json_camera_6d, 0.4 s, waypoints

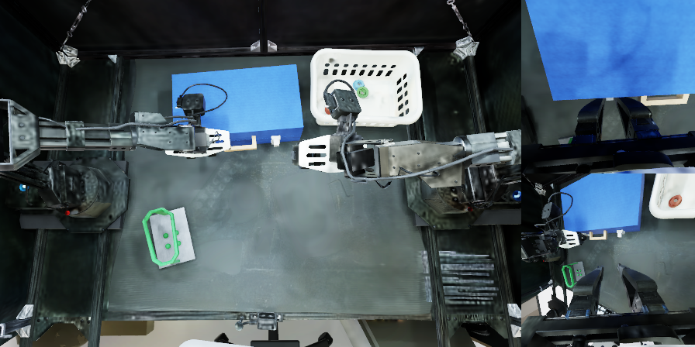R 85 -40 660, -45 -11 89, 89 -2 45, 28. L -148 -63 840, 0 -1 100, 100 -9 0, 14. Camera 860, -2 -22 -98
{"right": {"position": [0.085, -0.040, 0.660], "rotation": [0.034, -0.993, -0.109, 0.893, -0.019, 0.450], "gripper": 0.028}, "left": {"position": [-0.148, -0.063, 0.840], "rotation": [-0.094, -0.995, -0.015, 0.996, -0.094, 0.000], "gripper": 0.014}}

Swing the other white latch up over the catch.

{"right": {"position": [0.085, -0.040, 0.660], "rotation": [0.035, -0.993, -0.108, 0.893, -0.017, 0.450], "gripper": 0.028}, "left": {"position": [-0.148, -0.065, 0.838], "rotation": [-0.098, -0.995, -0.014, 0.995, -0.098, 0.003], "gripper": 0.028}}
